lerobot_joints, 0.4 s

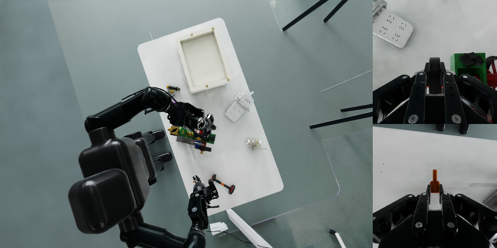R joints 91 -32 -45 93 -30 16 -16, 313 -220 76, 7 14 -99, -10 99 13, 18. L joints -92 8 24 -63 -130 27 -15, 488 66 161, 40 -24 -89, -54 -84 -1, 21. Camera 334 84 1414, 1 4 -100, 95 -32 0
{"right_j1.pos": 90.9, "right_j2.pos": -31.9, "right_j3.pos": -45.0, "right_j4.pos": 92.8, "right_j5.pos": -30.0, "right_j6.pos": 16.1, "right_j7.pos": -16.5, "right_grip.pos": 21, "left_j1.pos": -91.9, "left_j2.pos": 8.5, "left_j3.pos": 24.3, "left_j4.pos": -63.5, "left_j5.pos": -129.7, "left_j6.pos": 27.5, "left_j7.pos": -14.9, "left_grip.pos": 24}

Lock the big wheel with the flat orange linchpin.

{"right_j1.pos": 91.2, "right_j2.pos": -39.1, "right_j3.pos": -45.9, "right_j4.pos": 103.4, "right_j5.pos": -45.8, "right_j6.pos": 1.5, "right_j7.pos": -10.2, "right_grip.pos": 0, "left_j1.pos": -91.8, "left_j2.pos": 8.4, "left_j3.pos": 24.2, "left_j4.pos": -63.5, "left_j5.pos": -129.6, "left_j6.pos": 27.5, "left_j7.pos": -14.5, "left_grip.pos": 0}
